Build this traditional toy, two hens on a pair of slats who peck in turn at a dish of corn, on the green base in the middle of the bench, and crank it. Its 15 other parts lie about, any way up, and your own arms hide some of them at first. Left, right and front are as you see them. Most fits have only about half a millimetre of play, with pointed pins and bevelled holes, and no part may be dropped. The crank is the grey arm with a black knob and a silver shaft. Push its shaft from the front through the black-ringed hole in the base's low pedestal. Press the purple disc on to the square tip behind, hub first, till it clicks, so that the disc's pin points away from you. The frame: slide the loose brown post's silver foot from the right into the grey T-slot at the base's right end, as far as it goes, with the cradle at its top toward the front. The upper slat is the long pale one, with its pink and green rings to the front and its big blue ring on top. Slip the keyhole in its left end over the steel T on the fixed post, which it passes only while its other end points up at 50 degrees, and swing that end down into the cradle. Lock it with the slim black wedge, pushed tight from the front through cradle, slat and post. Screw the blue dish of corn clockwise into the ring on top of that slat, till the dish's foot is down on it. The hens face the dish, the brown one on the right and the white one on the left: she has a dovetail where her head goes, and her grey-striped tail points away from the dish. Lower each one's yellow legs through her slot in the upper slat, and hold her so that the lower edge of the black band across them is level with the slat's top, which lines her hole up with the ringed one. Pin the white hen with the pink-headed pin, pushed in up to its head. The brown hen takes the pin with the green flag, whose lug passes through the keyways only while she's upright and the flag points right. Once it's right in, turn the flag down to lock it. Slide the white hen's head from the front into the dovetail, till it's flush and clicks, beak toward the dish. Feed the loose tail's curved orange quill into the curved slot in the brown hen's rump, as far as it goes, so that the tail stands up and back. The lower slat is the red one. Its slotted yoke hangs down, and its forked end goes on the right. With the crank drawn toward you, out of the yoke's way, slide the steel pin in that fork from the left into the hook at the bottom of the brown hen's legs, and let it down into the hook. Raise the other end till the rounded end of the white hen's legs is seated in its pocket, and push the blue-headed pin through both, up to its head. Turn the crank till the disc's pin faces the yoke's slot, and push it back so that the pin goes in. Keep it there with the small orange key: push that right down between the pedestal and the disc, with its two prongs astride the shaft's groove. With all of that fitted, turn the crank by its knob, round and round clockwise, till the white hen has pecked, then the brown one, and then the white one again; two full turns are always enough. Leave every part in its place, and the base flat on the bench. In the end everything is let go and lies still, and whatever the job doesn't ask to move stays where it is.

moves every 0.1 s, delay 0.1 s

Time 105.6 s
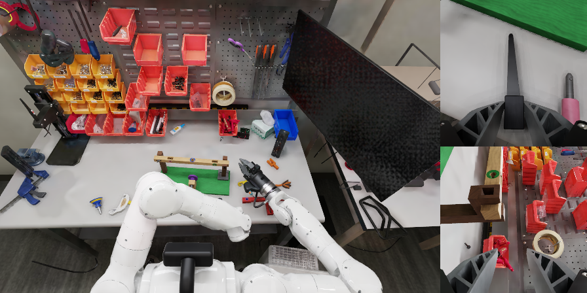C552 R530714398438502579502400504031e606692269 L506760351482587546593500537020e460644318

R499486499 L522477510505510489490e475492503
L525486508506513487490
L525490506505513487490
L522493504504512487490
L521493503504512486490
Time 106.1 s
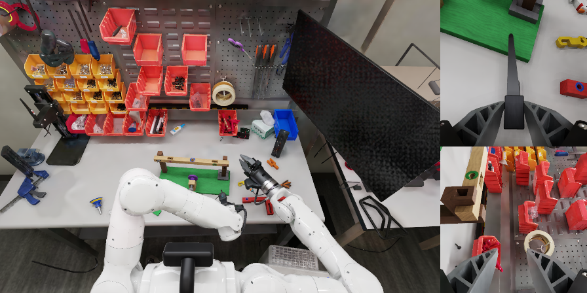C552 R530708398438501579503400503031e606692267 L518751355509583555596477518020e449640319

L517494500504512486490
L514494500503511486490
L512495498502511485490e475500501
L510495497502510484490e476499499
L503495497501508485490
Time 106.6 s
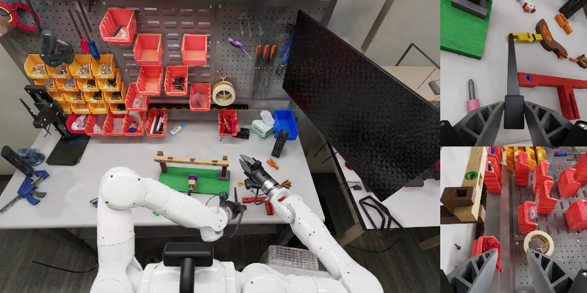C552 R530708397438500579503400503031e606693267 L529746355544572554587450496020e435642322

L501494496500508484490
L498495495498507483490e470506501
L495496495497505483490e474504498
L490493500497503483490
L488491500496502483490
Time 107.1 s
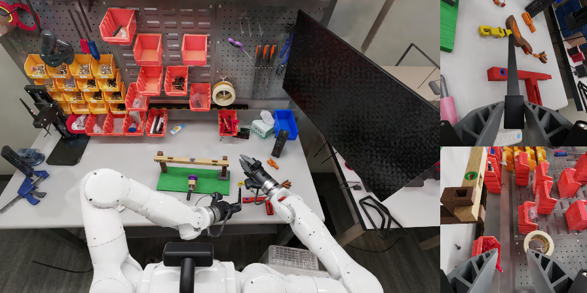C552 R530708397438500579503400503031e606693267 L530741352571554545565426486020e421645323

L485490502495500482490e472511498
L485489504495500482490e478508496
L481489508496499483490
L481485510496498482490
L479484512495497482490e481511496
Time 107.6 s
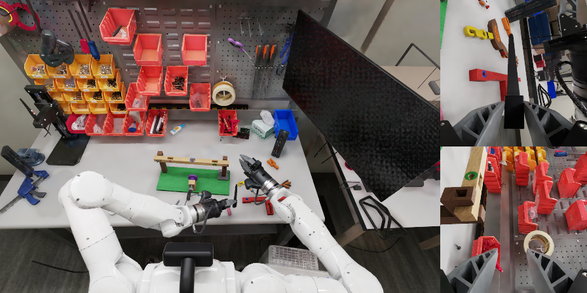C552 R530708397438500579503400503031e606693267 L525734353586530540537407491020e406652322

L478483513495496482490e487506496
L477484514496496484490
L480486513497496487490
L484489511498497490490e499500500
L491494507499499494490e511492503
